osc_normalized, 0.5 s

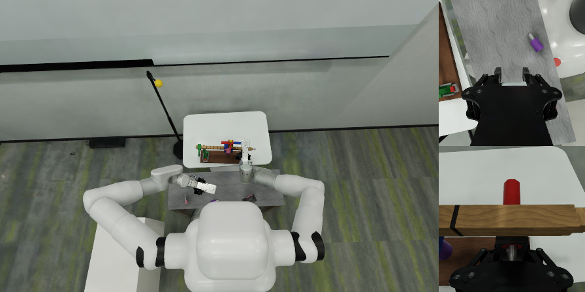R 501 -122 97, 70 -6 -71, -8 -100 0, 24. L 288 115 155, 2 -36 -93, -95 29 -14, 34. Camera 37 14 1368, 38 0 -93, -4 -100 -2

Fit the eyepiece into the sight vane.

[0.000, 0.000, 0.000, 0.000, 0.000, 0.000, 1.00, -0.261, -0.065, -0.212, -0.126, 0.073, 0.416, 0.04]
